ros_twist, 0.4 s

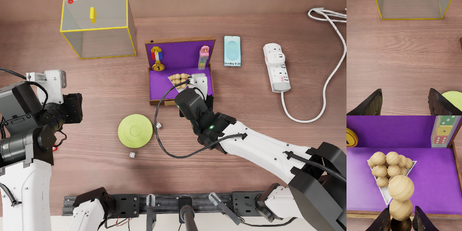R 351 -26 114, 77 9 -64, 8 -100 -5, 19. L 295 314 228, 70 2 -72, 4 -100 0, 44. Camera 63 33 785, 30 0 -95, -1 -100 -1

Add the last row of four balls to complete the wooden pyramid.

right_twist: {linear: {x: 0.052, y: 0.040, z: -0.065}, angular: {x: -0.08, y: -0.02, z: 0.02}}
right_gripper: {position: 0.006}
left_twist: {linear: {x: 0.000, y: 0.000, z: 0.000}, angular: {x: 0.00, y: 0.00, z: 0.00}}
left_gripper: {position: 0.044}
